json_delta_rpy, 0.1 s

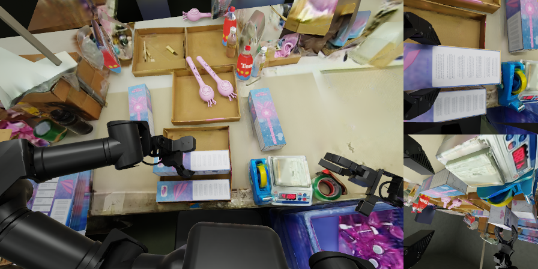R 359 -379 176, 53 81 -24, -3 31 95, 107. L 327 124 157, 3 -38 -93, -100 -7 0, 82. Camera 162 18 909, 36 9 -93, 4 -100 -8

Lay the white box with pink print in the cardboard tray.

{"right": {"position": {"x": 0.1, "y": -2.2, "z": 0.1}, "grip": 1.00}, "left": {"position": {"x": -0.3, "y": 0.2, "z": -1.3}, "grip": 0.60}}
